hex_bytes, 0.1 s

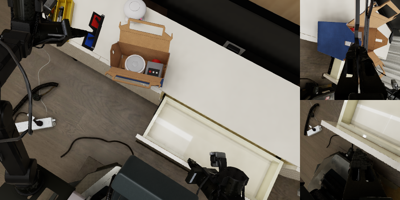R 135 771 -73, -40 71 58, 83 55 -10, 0. L -207 652 332, 76 58 29, 62 -78 -5, 5. Camera 869, 0 98 18, 100 0 0

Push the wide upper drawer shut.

7DF8038067EF7EF7F1FFF83C7BF80A8308147FAFFF
